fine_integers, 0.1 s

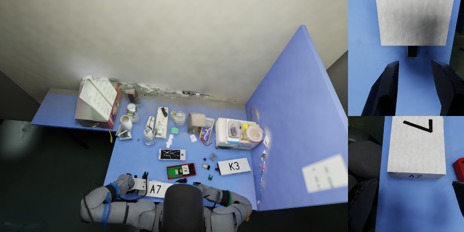R 116 25 53, 1 70 -71, 100 -1 0, 81. L 123 235 56, 0 -11 -99, -100 1 0, 35. Camera 6 42 1026, 50 2 -87, 8 -100 2
11636,2498,5341,-17773,-17567,-7256,8065,12264,23462,5639,21527,-21784,1262,3505

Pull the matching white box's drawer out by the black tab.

11725,2802,5056,-17789,-17536,-7223,8177,12243,23451,5208,21522,-21762,1226,3375
